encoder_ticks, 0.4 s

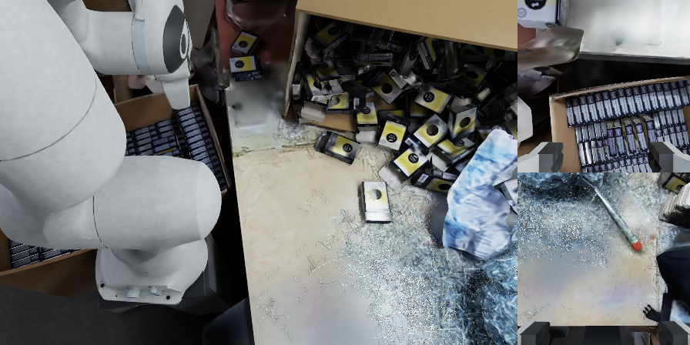R joints -1 -37 0 -160 -1 120 44, 322 -186 292, -4 -1 -100, 1 -100 1, 78. L joints 83 4 -1 -161 0 164 124, 50 547 91, 0 -1 -100, 5 -100 1, 63. Camera 153 12 749, 6 41 -91, 99 -14 0
2040,1625,2045,233,2038,3415,2552,78,2997,2092,2036,219,2046,3912,3464,63

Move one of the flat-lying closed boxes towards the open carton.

2040,1625,2045,233,2038,3415,2552,78,2925,2175,1981,380,2061,3835,3353,66
